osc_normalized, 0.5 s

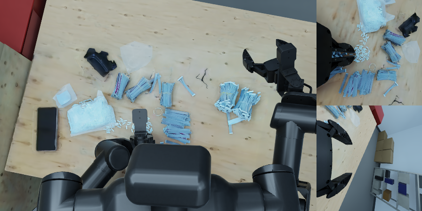R 482 -335 224, 79 22 -57, 27 -96 1, 105. L 204 70 21, 26 -1 -97, 0 -100 1, 12. Camera 87 19 1496, 16 -1 -99, -4 -100 0

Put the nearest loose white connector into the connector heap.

[0.000, 0.000, 0.000, 0.000, 0.000, 0.000, -1.00, 0.002, 0.002, -0.041, 0.000, 0.000, 0.000, 0.78]
